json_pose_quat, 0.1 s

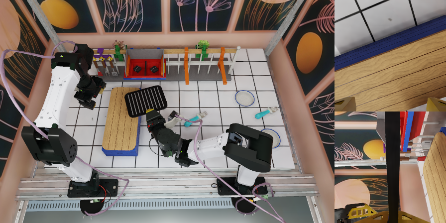R 252 69 185, 90 44 -6, -5 -5 -100, 5. L 303 276 216, 12 -2 -99, 92 -37 12, 49. Camera -164 1 945, 48 0 -88, -1 -100 0
{"right": {"position": [0.252, 0.069, 0.185], "rotation": [0.576, -0.622, 0.380, -0.371], "gripper": 0.005}, "left": {"position": [0.303, 0.276, 0.216], "rotation": [0.043, 0.827, 0.559, 0.041], "gripper": 0.049}}

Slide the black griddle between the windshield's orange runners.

{"right": {"position": [0.271, 0.079, 0.197], "rotation": [0.547, -0.553, 0.454, -0.434], "gripper": 0.000}, "left": {"gripper": 0.050}}
